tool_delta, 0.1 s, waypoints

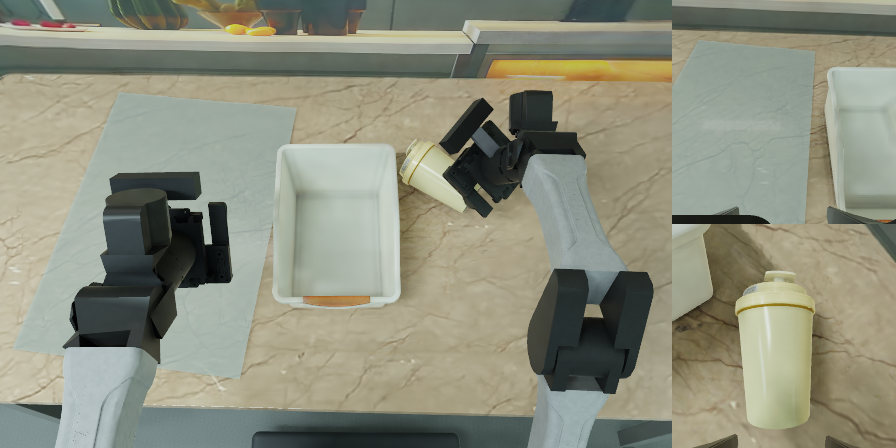R 243 811 501, -30 84 45, 64 -18 75, 73. L -202 670 312, 1 67 75, 100 -1 0, 74. Camera 898, -2 88 47, 100 2 0

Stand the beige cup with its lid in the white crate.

R500500505502500499501 L500500500
